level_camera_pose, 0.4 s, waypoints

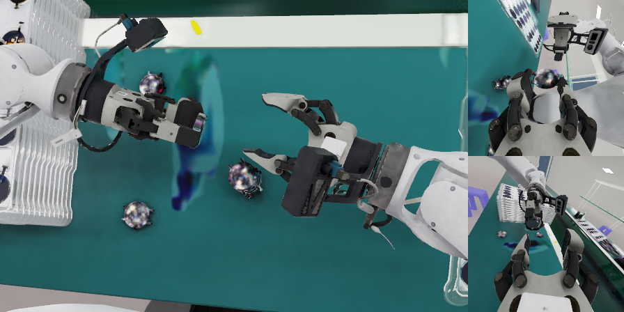R -86 606 141, -92 0 40, 37 -37 85, 66. L -173 633 142, 93 22 -29, 8 -90 -42, 45. Camera 859, -18 97 16, 98 19 0
R479651285408500540537463585066 L457658285593522471508410458045

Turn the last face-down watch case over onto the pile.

R505652289424500565560464571066 L459668282572565474541431440000
